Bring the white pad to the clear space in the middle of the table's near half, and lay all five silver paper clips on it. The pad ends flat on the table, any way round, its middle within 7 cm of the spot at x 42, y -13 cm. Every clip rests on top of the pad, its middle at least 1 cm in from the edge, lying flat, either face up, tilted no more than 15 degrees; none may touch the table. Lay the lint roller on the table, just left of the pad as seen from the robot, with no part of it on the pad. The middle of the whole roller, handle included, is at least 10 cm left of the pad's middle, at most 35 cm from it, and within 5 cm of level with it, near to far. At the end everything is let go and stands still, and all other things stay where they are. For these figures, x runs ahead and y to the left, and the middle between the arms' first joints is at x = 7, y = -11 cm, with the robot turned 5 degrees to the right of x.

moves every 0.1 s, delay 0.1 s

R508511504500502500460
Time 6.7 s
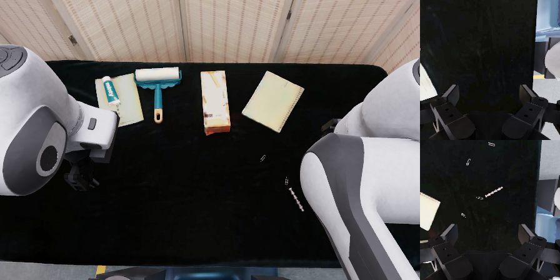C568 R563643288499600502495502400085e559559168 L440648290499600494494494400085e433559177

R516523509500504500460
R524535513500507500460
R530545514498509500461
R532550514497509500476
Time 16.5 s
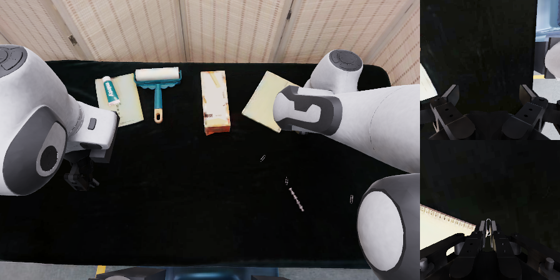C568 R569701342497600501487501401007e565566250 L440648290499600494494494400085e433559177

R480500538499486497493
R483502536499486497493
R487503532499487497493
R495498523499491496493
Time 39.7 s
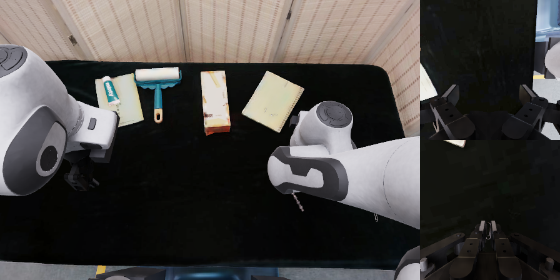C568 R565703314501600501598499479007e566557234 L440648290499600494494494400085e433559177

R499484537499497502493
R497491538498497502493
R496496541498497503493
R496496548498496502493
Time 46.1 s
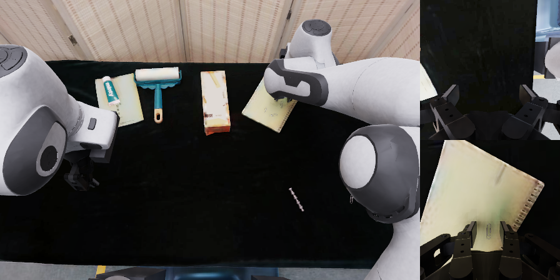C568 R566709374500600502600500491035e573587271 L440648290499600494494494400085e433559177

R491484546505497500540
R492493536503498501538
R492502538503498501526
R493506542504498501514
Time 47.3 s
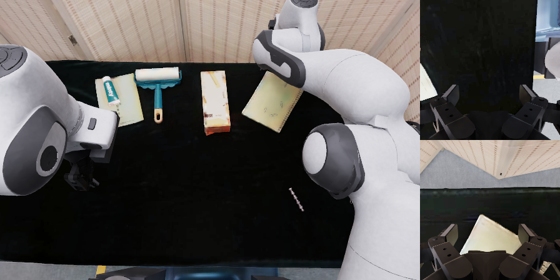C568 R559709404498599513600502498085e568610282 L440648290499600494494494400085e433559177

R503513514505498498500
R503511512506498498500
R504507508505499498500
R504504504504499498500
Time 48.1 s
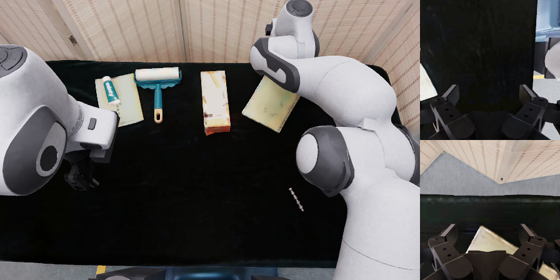C568 R559715406498599516600501501085e568615283 L440648290499600494494494400085e433559177

R504499495
R504496496
R505494496
R505493497
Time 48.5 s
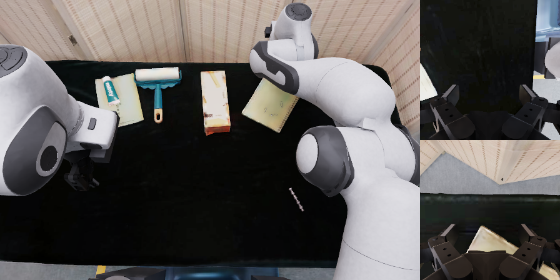C568 R559717405498599516600502501085e568614283 L440648290499600494494494400085e433559177

R505493497
R505493496
R505493496
R505493496
R505494496
R505494496
R504495494
R502497493
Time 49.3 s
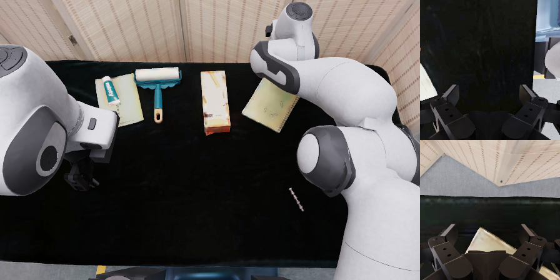C568 R559715406499598518600501501085e568614283 L440648290499600494494494400085e433559177

R501499493
R501500493
R501500494
R501500494
R501500494
R501500494
R501500494
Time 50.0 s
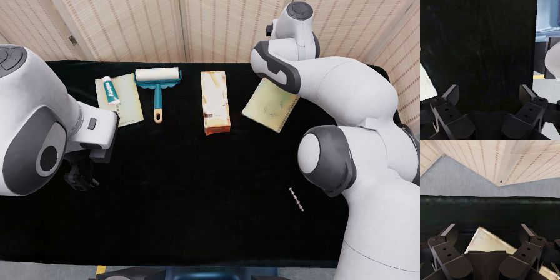C568 R560715406499598518600501501085e568613283 L440648290499600494494494400085e433559177

R501499494
R501499495
R500498497
R499498498
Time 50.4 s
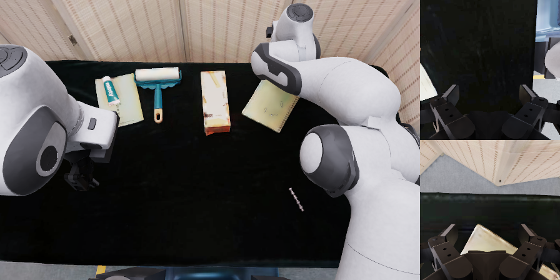C568 R560715405500598518600500502085e569612283 L440648290499600494494494400085e433559177

R498499499
hold
hold
hold
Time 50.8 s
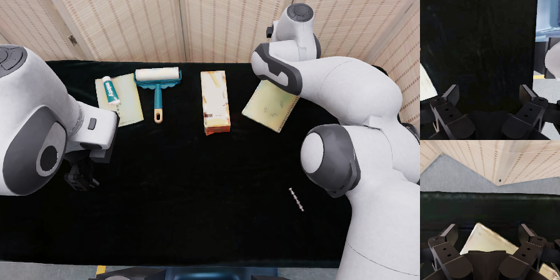C568 R560715404500598518600500501085e569611282 L440648290499600494494494400085e433559177

R499505496
R499510491
R501510486
R502508483
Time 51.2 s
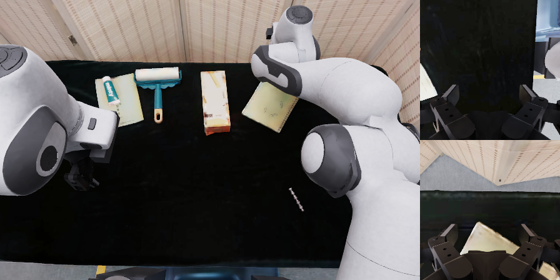C568 R560717403500598518600500501085e569610282 L440648290499600494494494400085e433559177

R506503481499501500500
R508499480498503500500
R511498477497505500500
R513498475497507500500
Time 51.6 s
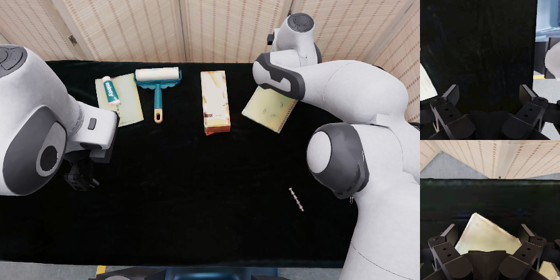C568 R561718398500598517600501499085e571606281 L440648290499600494494494400085e433559177

R514499473497509500500
R515500471497510500500
R515500468497511499500
R516500465496512500500
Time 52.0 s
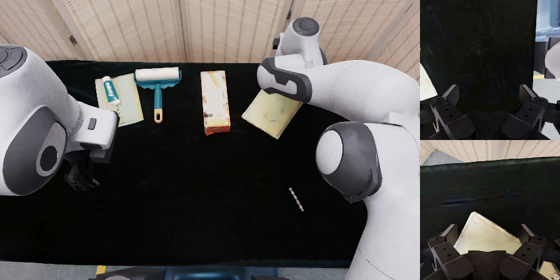C568 R565718391501599515599501489085e572601278 L440648290499600494494494400085e433559177

R514500462496513500500
R512499461496513500500
R510499460496513501500
R508499460496513501500
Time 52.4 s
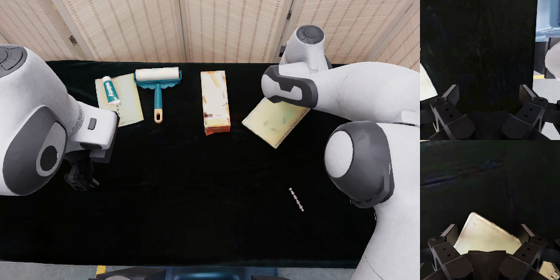C568 R568718381503599512597500477085e573594275 L440648290499600494494494400085e433559177

R506499461496513502500
R504498461497513502500
R501498462497513503500
R499498462497513503500
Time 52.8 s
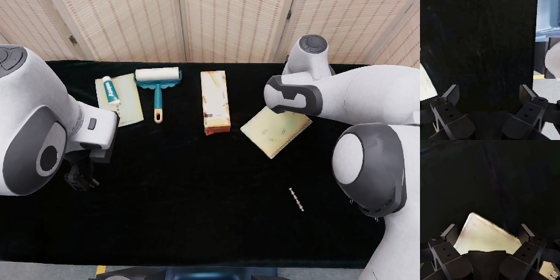C568 R570719370504600508594499466085e572588271 L440648290499600494494494400085e433559177

R496498463497513503500
R494498463497512503500
R492498464497512503500
R490498465497512503500
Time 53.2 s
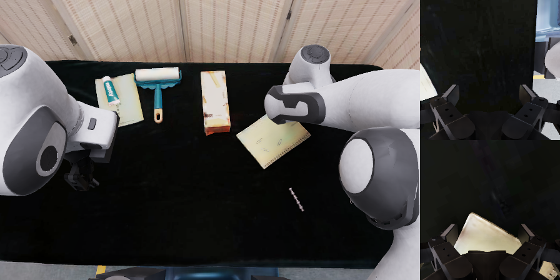C568 R568719359503600505590500456085e571582267 L440648290499600494494494400085e433559177

R488497467497511502500
R486496469497511502500
R483496470497510502500
R481496472498510502500
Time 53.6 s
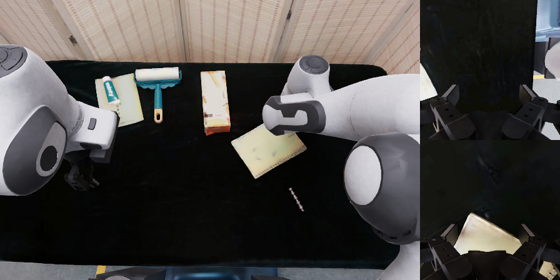C568 R565719349502600501585499448085e570577263 L440648290499600494494494400085e433559177

R479497473499509502500
R478497474500509502500
R477497475500508502500
R476497477500508501500
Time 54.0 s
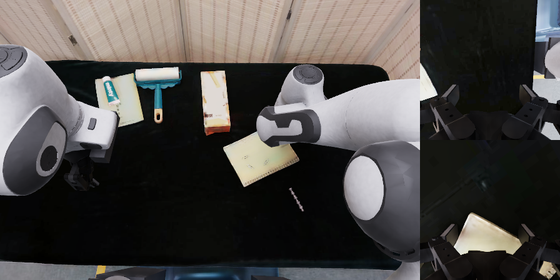C568 R559719340501600500581499442085e567574260 L440648290499600494494494400085e433559177

R474496479500508501500
R473496481500507501500
R473496483501507501500
R473496484501506501500
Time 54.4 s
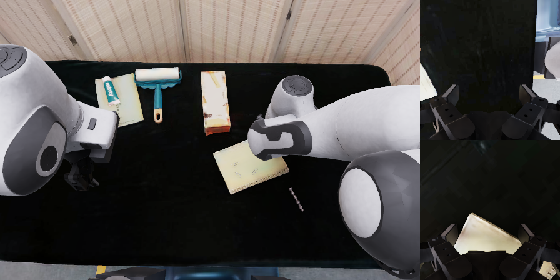C568 R551719333500600499578499437085e564571257 L440648290499600494494494400085e433559177

R473496484501506501500
R473496484500506501500
R473496484501507500500
R472496484501507500500
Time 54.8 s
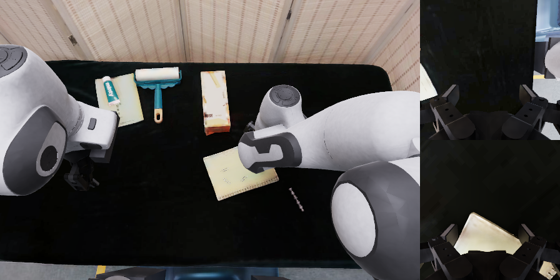C568 R543719326500600499575499434085e560569255 L440648290499600494494494400085e433559177

R472496484501507500500
R473496484501507501500
R474495485501507501500
R475495485501507501500
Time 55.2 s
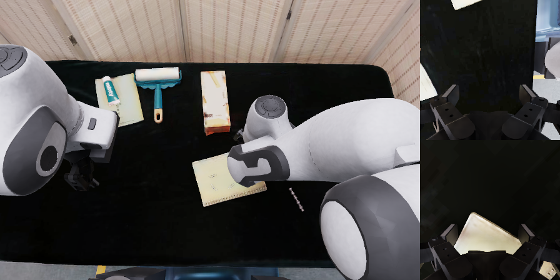C568 R534719319500600500572499430085e556567252 L440648290499600494494494400085e433559177

R476495486501508501500
R477496488500507501500
R480496490500507500500
R487496496500505500500
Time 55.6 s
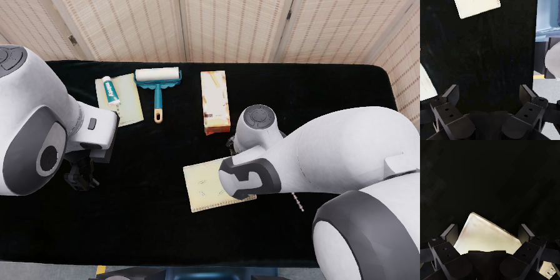C568 R528718313500600499568499427085e553565250 L440648290499600494494494400085e433559177

R489497499501505501500
R491497500501504501500
R491498501501505501500
R491498500501505501500
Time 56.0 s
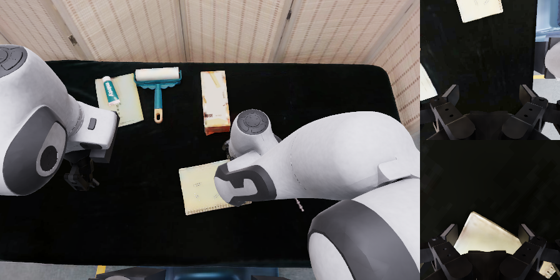C568 R526718310500600500566499425085e552565248 L440648290499600494494494400085e433559177

R490497500500504501500
R489497500500504501500
R490497501500504501500
R492497503501503500500
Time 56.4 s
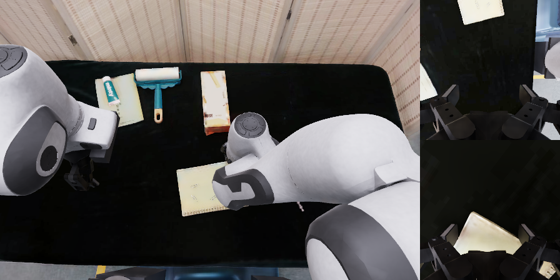C568 R524718309500600500564499423085e551564248 L440648290499600494494494400085e433559177

R493497505
R495497506
R496498507
R497498507
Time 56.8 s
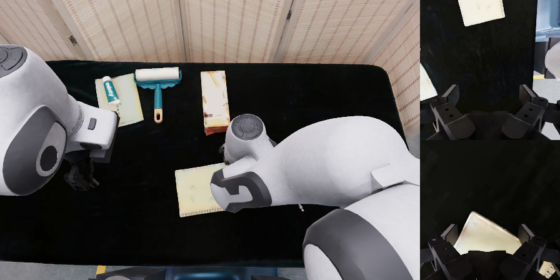C568 R523718308501600500564499423085e550564247 L440648290499600494494494400085e433559177

R498498508
R498498508
R498498508
R498498508
R498498508
R497498507
R497498507
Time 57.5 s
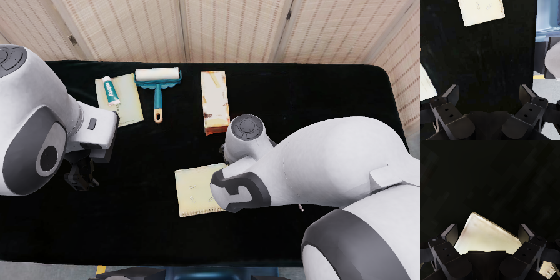C568 R523718308501600500563500422085e550564247 L440648290499600494494494400085e433559177

R497498506
R498499506
R498499506
R498499505
R498499505
R498499505
R498499505
R498499505
R498500505
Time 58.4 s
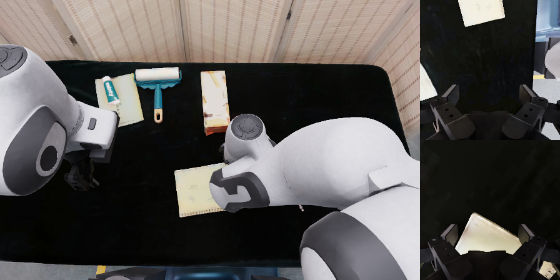C568 R523717309500600501562500422085e550564247 L440648290499600494494494400085e433559177

R498500504
R499501503
hold
hold
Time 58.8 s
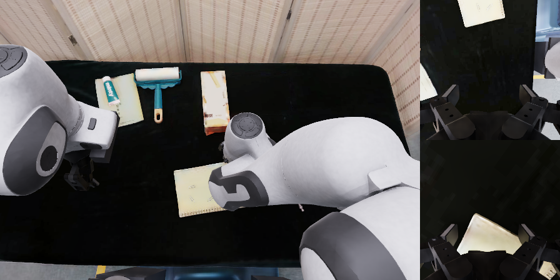C568 R522717310500600501562501422085e550564247 L440648290499600494494494400085e433559177

R501502500
R501502500
R501502500
R501502500
R501502500
R501502500
R501502500
R511493498499497500460
R522484496499494500460
R535480492499492500460
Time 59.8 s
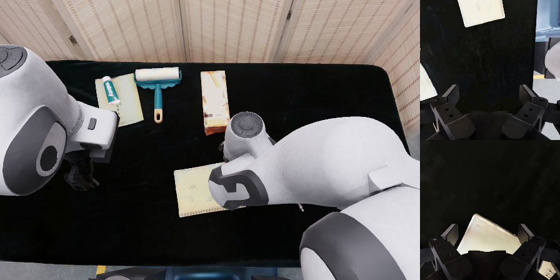C568 R523717310500600500564500423068e551563246 L440648290499600494494494400085e433559177

R545477487500491500461
R549478480500491501476
R539482478500493501487
R537485475501493500500
